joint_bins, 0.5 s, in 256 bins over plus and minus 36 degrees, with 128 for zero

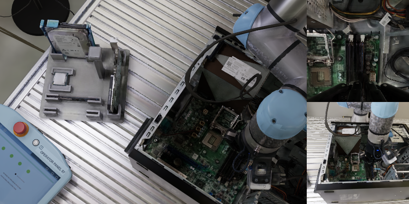R joints 72 -82 128 -138 -86 -17, 468 0 45, 5 4 -100, 4 100 5, 5. Camera 710 -107 951, -26 -16 -95, -51 86 0

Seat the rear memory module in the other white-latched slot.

128 118 123 143 128 128 15
